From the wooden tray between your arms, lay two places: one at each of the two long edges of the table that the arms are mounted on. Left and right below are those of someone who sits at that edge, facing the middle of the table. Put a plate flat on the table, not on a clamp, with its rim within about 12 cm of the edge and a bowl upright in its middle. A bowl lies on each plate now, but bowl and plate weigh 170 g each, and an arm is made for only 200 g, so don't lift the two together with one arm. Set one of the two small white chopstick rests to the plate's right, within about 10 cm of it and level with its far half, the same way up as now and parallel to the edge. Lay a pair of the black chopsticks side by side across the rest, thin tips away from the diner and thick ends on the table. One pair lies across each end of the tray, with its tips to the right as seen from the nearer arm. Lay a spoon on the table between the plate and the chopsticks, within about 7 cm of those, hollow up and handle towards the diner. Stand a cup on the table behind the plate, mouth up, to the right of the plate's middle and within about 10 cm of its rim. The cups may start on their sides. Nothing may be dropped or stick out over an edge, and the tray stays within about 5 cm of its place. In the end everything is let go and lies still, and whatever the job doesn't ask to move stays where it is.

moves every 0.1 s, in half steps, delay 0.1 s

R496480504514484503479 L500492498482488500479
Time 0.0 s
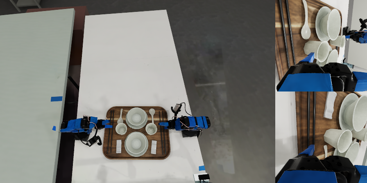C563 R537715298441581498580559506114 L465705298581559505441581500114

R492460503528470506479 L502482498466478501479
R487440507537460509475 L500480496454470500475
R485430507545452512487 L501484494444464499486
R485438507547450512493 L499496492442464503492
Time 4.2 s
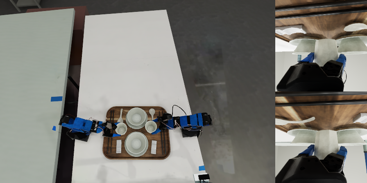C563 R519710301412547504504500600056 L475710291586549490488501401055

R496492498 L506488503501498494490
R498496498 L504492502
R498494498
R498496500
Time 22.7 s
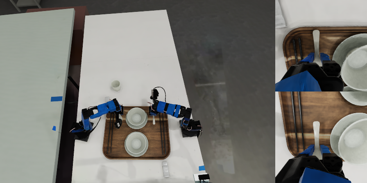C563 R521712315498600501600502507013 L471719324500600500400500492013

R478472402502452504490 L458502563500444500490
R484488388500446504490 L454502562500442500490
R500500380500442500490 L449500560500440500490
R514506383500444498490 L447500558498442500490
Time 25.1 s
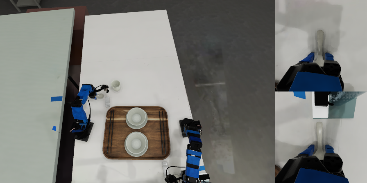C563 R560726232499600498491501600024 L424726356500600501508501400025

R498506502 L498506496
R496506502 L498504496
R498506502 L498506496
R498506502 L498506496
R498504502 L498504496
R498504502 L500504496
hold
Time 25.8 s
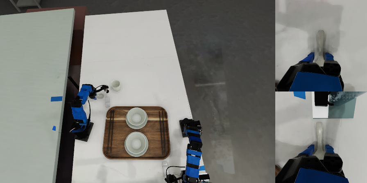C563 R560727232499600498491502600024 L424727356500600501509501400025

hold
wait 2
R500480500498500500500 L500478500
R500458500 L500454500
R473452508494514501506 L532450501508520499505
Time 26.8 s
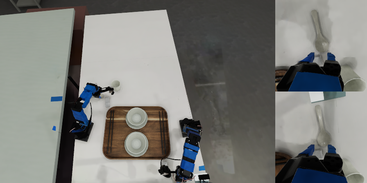C563 R548717237495599489515512598030 L439717353503599510482511402029

R406482566481560508500 L611480447521566490500
R413480577481560510500 L604482435521566488500
R419480581481560512500 L597482428519566486500
R428480590483560513500 L588482413517566485500
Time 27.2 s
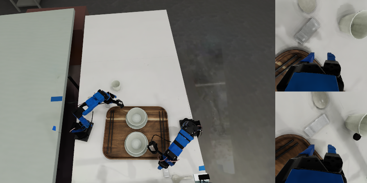C563 R526713253478595479559530575030 L465712340522595521436530429029

R435482597485560515500 L580480407516564483500
R447480598485560515500 L567482401514562483500
R459482599487558515500 L555482400512558483500
R471484576489544515500 L537486421509546487500
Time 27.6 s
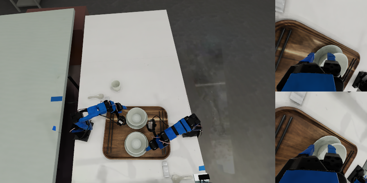C563 R515709271461590482579543543030 L479709322540590518419544462029

R483490555493530509500 L523490440507534491500
R494494526497514506500 L509494469502516496500
R499496508 L503498490502506498500
hold
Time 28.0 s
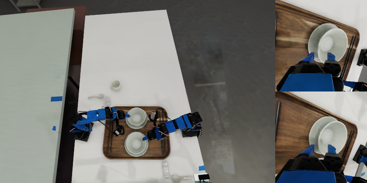C563 R512708281453587486583549526030 L483707312548587512416550479029

R498496500
hold
hold
hold
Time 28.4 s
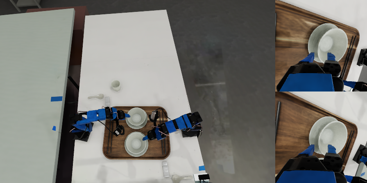C563 R512708281453587486583549526030 L483707312548587512416550480029

R488516497 L510516503
R478534494 L520536506
R480548494 L522546506
R480544494 L520544506
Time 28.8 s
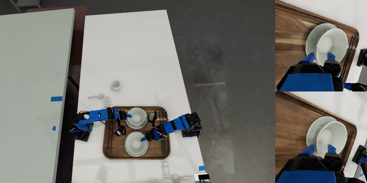C563 R509713280451586486582551526030 L487713312549586512416551481029

R486524497500500498482 L516520505500500500483
R488502497500500500482 L512498503500500498483
R490496497500500500477 L512492503500498498477
R492500499500500498486 L508496503500500500485
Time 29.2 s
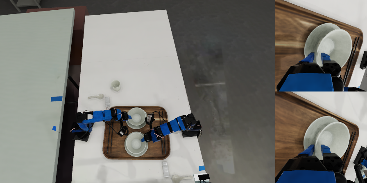C563 R506715279451586485582552526010 L489715313550586513416551481010

R496484500 L506478503500500500495
R496462500 L506458503
R496454500500500502500 L506452503500498496500
R492444497497500510500 L510442503503500488500
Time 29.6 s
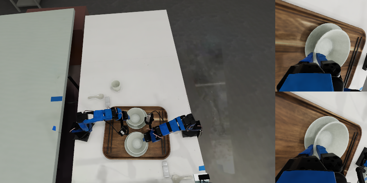C563 R508714279458590488586544527004 L487713312542590511412543480004

R488454497497500512498 L514450505503500486497
R488470497497500512498 L516466505503498486497
R492480497497500508498 L510480503501498490497
R494482497497500506498 L510482503503500490497
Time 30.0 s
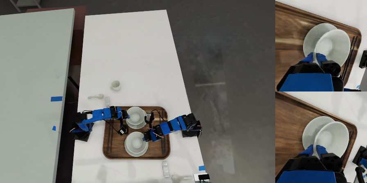C563 R507709279455588487584547527004 L488709313544589511413546480004

R494484497497500506498 L510482503503500492497
R492484499497500508498 L510480503501498490497
R494486497497500506498 L508484503501500492497
R496488500 L504492502
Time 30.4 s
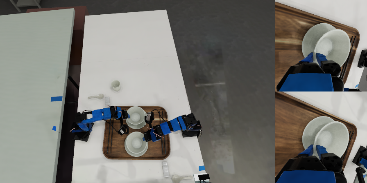C563 R506708279454588487584547526004 L489708313546588512414547480004

R498494500 L504492500
L502494500
hold
hold
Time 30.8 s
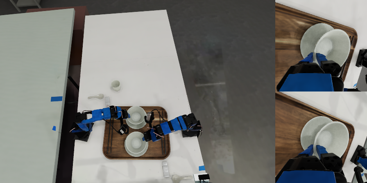C563 R506708279453587486583549526004 L489707313547587512415549481004

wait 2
R508500473500488500498 L490502527500488500497
R517500443500476500498 L481502557500476500497
R536500409500460500498 L458502591500462500497
R550504388500452500498 L441508607500452502497
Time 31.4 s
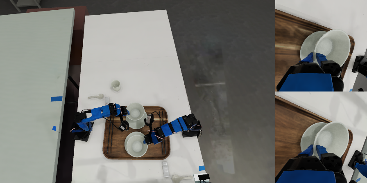C563 R509707269455587479578550537004 L485706323546586520420550468004

R559512393502452498498 L431514602498450502497
R565520401502454498498 L426518594498452502497
R546538438502470498498 L447536560498468502497
R525550468502484500498 L471550530498484502497
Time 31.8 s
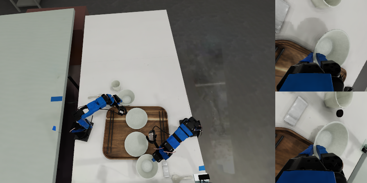C563 R520708251462586466563551559004 L474708341539586533434551446004

R513554491504494496498 L488554505495496506497
R508552501506498495498 L490550497495498506497
R506534503504498496514 L490532497496498504514
R510524505506498495512 L489526493493498507511
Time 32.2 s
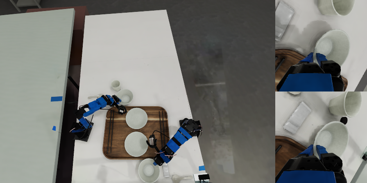C563 R521716248463586465561551560006 L472716344539585536436552444006

R513522509506498495516 L485520491493498507515
R517522514506498495509 L481522486493498507509
R515520509506498495505 L485520491493498507505
R510518505504498496500 L487518493493500507500
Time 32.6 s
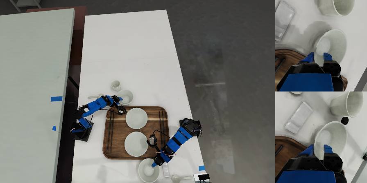C563 R522716249463586465561551560021 L472716343539585536436553444021

R510516505504498496500 L488518495493498507500
R510516505505498494500 L489518493493498507500
R508516505506498495500 L489518493493498507500
R508516503505498494500 L489518493493498507500
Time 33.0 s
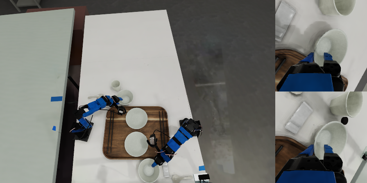C563 R522716249462585464561552560021 L472716343539585536436553444021

R508516505505498494500 L490514495495500506500
R508512505504498496500 L494512497
R506508503 L494508495
R502506500 L496504498
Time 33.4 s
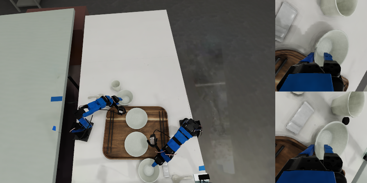C563 R522717249463586465561551561021 L471717343538586535436552443021

R502504500
R502504500
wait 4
R507480509 L493480491
R517462516 L483462484
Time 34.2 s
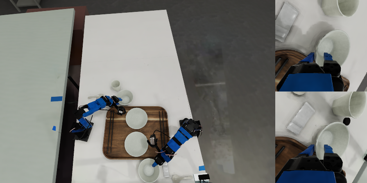C563 R523717250464586465561550561021 L470716342537586535436551443021

R507460533496508504508 L495462469505508494507
R496470548491516507508 L506472456509516491507
R475496574482532521506 L528498430516532477506
R458516595475544534500 L548518412523544466500
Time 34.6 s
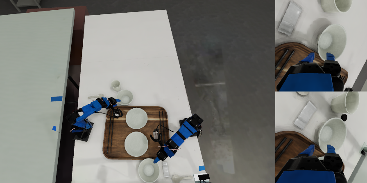C563 R523711256456582463562557554029 L470710336545581536436558450028

R469528608477548534500 L541530397519550466500
R477526606481548538500 L533526396517550461500
R487522583487536529500 L517522419511538471500
R497518558492526517500 L505522442506526482500
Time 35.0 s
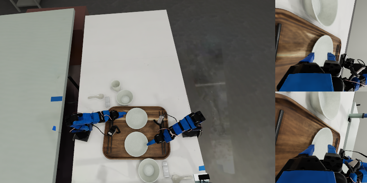C563 R516715278423557472553582520030 L479715315579556525446583484029

R499510530497514508500 L505510470503514490500
R501506512 L499506488
R499500506 L501500494
R499500506 L501500494
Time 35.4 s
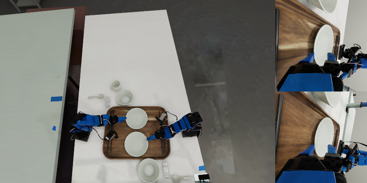C563 R516717281419553475551585517030 L479716311583552522450586488029

R499502506 L500502496
R499500506 L500502496
hold
hold
hold
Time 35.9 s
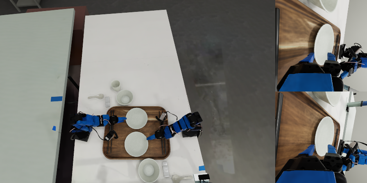C563 R516717282419553476551585516030 L479716311583552521450586489029

hold
R494514497 L506514501
R490528495 L512528501
R479524492 L524520504
R463510487498500504500 L538506507
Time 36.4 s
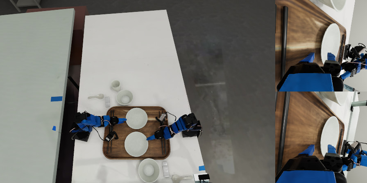C563 R515722282421556476554583517030 L480721311581555520446583488029

R461500487497500506500 L537500509
R465498489 L533496509
R479496492498500502482 L522494506500500496482
R494496495498500500482 L510494503500500496482
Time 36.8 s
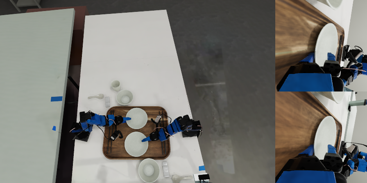C563 R508722280419553476551585516024 L486721312582553520448585489023

R498498498500500500477 L504498500500500498477
R498498498500500500486 L504496500500500498486
R496476498498500502500 L506472501500500496500
R494456497 L506454501500500496500
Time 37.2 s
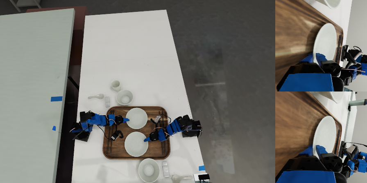C563 R508721280420554476552584516003 L486720312582554520447584488003

R492446495497500508500 L508446501501500492500
R489440493495500512500 L510442503503500488500
R488454495495500512498 L512454503503500486497
R488470495497500512498 L510472503501500488497
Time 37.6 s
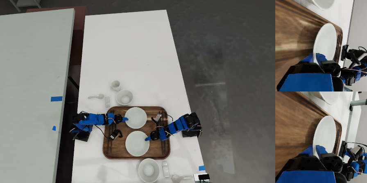C563 R510716280422558477556581517003 L485715312580557520444582488003

R488478495497500512498 L510480503501500490497
R488478495497500512498 L510478503503500488497
R488476495495500512498 L510480505503500488497
R488476495495500512498 L510480503503500490497
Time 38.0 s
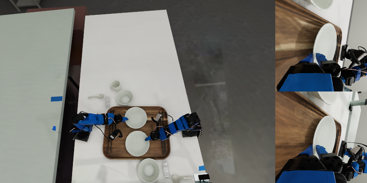C563 R510716280422559477556581517003 L485715312580557520444582488003

R490480495497500510498 L508482503503500490497
R492484497497500508498 L506486503501500494497
R496490498 L504492500
R498494498 L504496502
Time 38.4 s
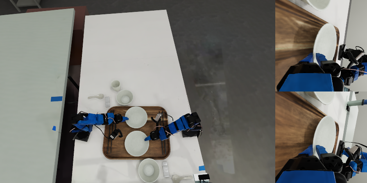C563 R509715280421556476554583517003 L486713312581555520446584488003

R498496498
R498496500
hold
hold
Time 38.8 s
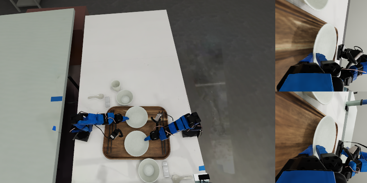C563 R509714280420555476553583516003 L487713312582554520447584489003

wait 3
R503482494500498500498 L495486510500496500497
R503462486500494502498 L492472519500492500497
R516460457500480500498 L477464552500476496497
R530466428502468498498 L461466585500462496497
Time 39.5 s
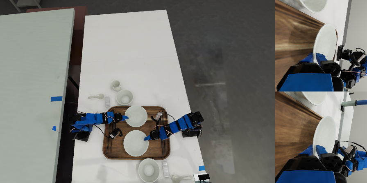C563 R509707277420553472550585518003 L485708316580554526448584485003

R548478408502458496498 L440472595502454498497
R558482405502454498498 L430478592500452500497
R570490406502452498498 L416484587498448502497
R576494414502452498498 L409488580498448502497
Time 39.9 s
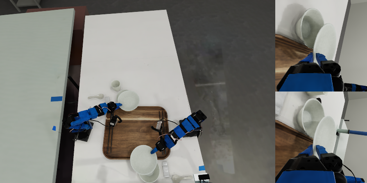C563 R521702257434553447541585533003 L471702337566553553457585468003

R583498421502452498498 L401486572500448500497
R589498425502452498498 L396490563498446500497
R592504430502452498498 L391498555498446500497
R594512434504452498498 L389502551500446502497
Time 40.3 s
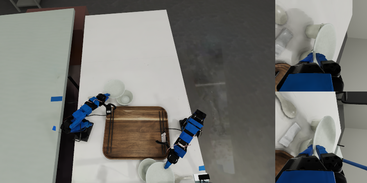C563 R539701240456552427526586545003 L450699351541552575474585455003

R590530434506456499498 L391522549498446502497
R586540433504460498498 L395536549496450500497
R560554429502470500498 L429564556498464500497
R532572427502482500498 L460584565498480500497
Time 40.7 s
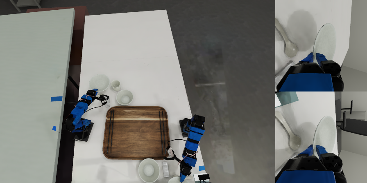C563 R556708225480553417512585551003 L429707363512554584491584447003

R509570441502492500498 L485574555500492500497
R498560456 L496560544
R498546478 L500542524
R500536496 L497532508
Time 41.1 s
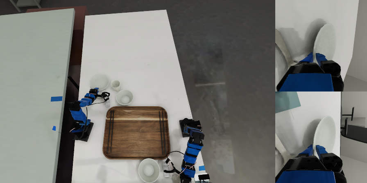C563 R555720216482552417511585551003 L429721371509554583492584446003

R504530504508500499514 L498522498498500500514
R505526508510498499512 L497516492494500501511
R503520508508498499515 L497514492492500501514
R505520510510500499508 L497510492494500499507
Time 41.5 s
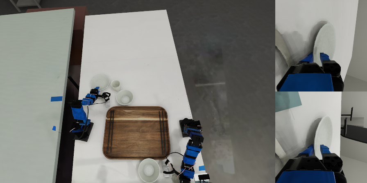C563 R555721215481551416511586550016 L429722372510552585493585448015

R505520510510500499500 L497510492494500499500
R505522510510500499500 L497510492494500501500
R505522510510500499500 L497510492494500501500
R503522510510500499500 L497512492494498499500
R503520510510500499500 L499510494
R503518508508500499500 L499506494
R503516508508500499500 L499506494
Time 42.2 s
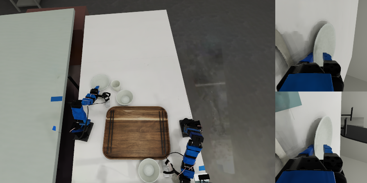C563 R555721215481551416511586550020 L429722372510552585493585448019

R501512506506500499500
R500508502
R502506502
hold
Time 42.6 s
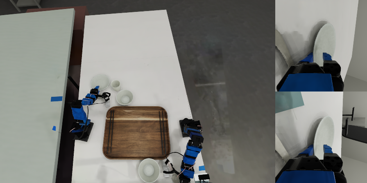C563 R555722216482553417511585552020 L429722372510552585493585448019

hold
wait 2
R504494520 L498496478
R508488541 L496490457
R505462557504502500510 L499470440494502501511
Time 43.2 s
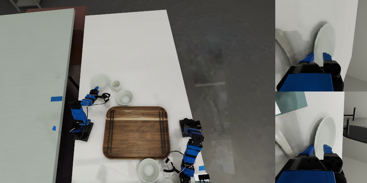C563 R556721219482553417511585552020 L428720368509552585493586449019

R502442566510504499510 L504452430488506501511
R466446567521518494507 L548460438478526504507
R436466571533532491500 L589474447467544507500
R408482568533544489500 L612480456467556509500
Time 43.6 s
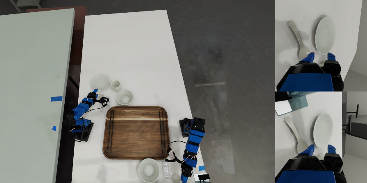C563 R552710233476565428520576562030 L436713354520567571481574436029

R398498563533550485500 L620484460471558512500
R400500566530550482500 L617492450473560516500
R406504570528550482500 L609496441474558520500
R433510558521538484500 L581496451481542514500
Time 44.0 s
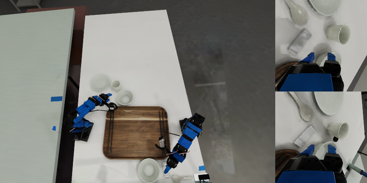C563 R534709245464580452547560565030 L457710345535581548451559436029

R456506542513526489500 L556496461489530511500
R478504522506514495500 L528500478494516505500
R491504509502506496500 L511500493
R498504504 L504502498
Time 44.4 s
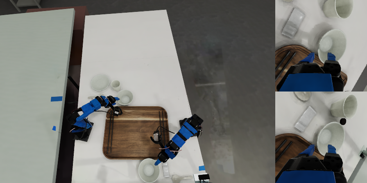C563 R526709252463586464561552560030 L466709339537586535436551443029

R498504504 L504502498
R497506506 L504502498
R497506506 L504504496
R498504504 L502502498
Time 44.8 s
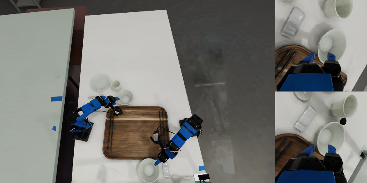C563 R526709252463586465561551560030 L466709339537586535436551443029

hold
hold
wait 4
R493518493 L509518507
R483538484 L517538514
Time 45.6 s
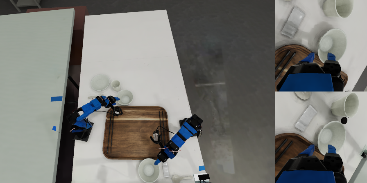C563 R526712253465588466563548561030 L467711339536587534435550442029

R480540480 L519540518
R482534480 L519538518
R487516487498498504482 L515518515502500498482
R491496489498498504482 L509498509502500498482
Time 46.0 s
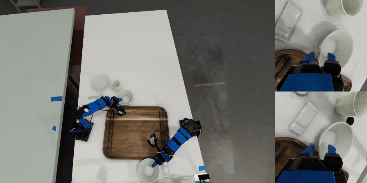C563 R523720250466588467563548561024 L470719342536587533435549442023

R491490491498500504477 L507490509502500498477
R493494493498500502486 L505494506500500500486
R496478496500500502495 L504476504500500500495
R496458496 L504456504502500496500
